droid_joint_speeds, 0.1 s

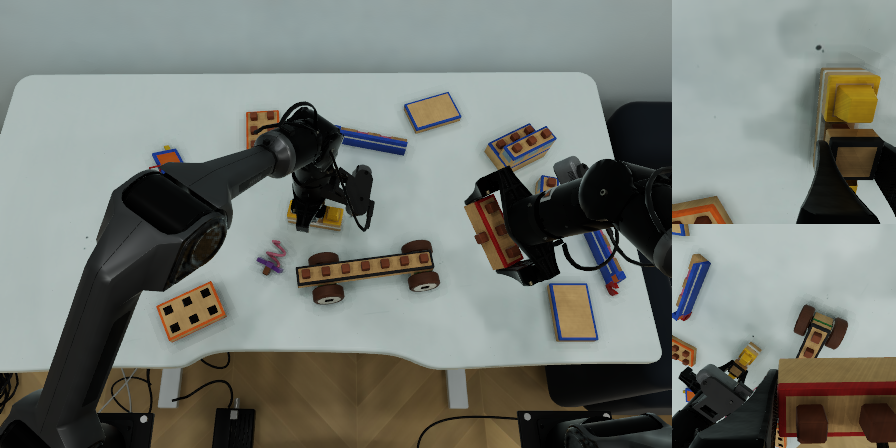R joints 7 82 -44 21 43 56, 269 -210 207, 20 30 -93, -85 -41 -32, 95. L joints -36 142 -104 5 56 60, 382 37 50, 1 0 -100, -98 18 -1, 31. Camera -3 6 854, 40 -1 -92, 0 -100 1

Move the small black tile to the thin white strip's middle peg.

[0.00, 0.00, 0.00, 0.00, 0.00, 0.00, 0.46, 0.01, 0.01, -0.03, -0.01, 0.01, 0.01, 1.00]
